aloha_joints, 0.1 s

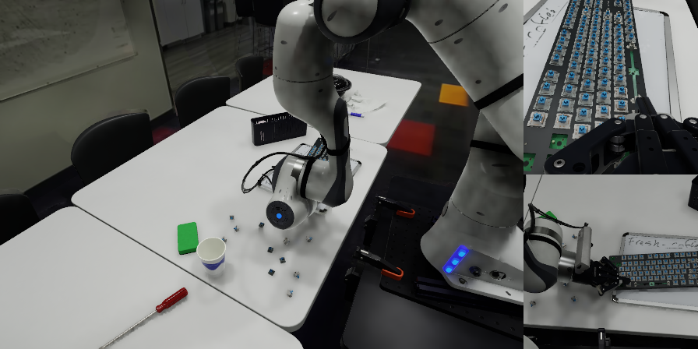R joints 13 48 -8 -133 -84 123 -6, 379 -160 51, 4 -88 -46, -99 -8 7, 2. Camera 154 567 689, 41 -68 -60, -87 -50 -2
[0.230, 0.836, -0.134, -2.316, -1.473, 2.144, -0.111, 0.03]

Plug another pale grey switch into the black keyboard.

[0.224, 0.829, -0.132, -2.331, -1.478, 2.151, -0.094, 0.00]
